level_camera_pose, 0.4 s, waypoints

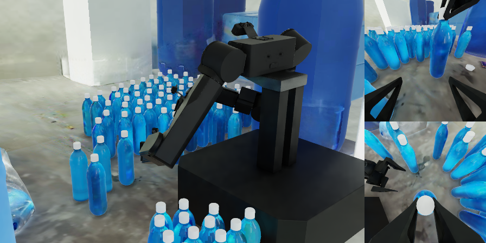R -32 649 1872, -67 74 -10, -13 2 99, 30. L -108 762 1741, 15 19 97, 99 1 -15, 99. Camera 954, 0 34 94, 100 0 0
R492662718433574490487502599030 L473690685515519597599501485099

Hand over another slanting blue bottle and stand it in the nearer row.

R486658715431571485479500598000 L476691691521520596598500479100
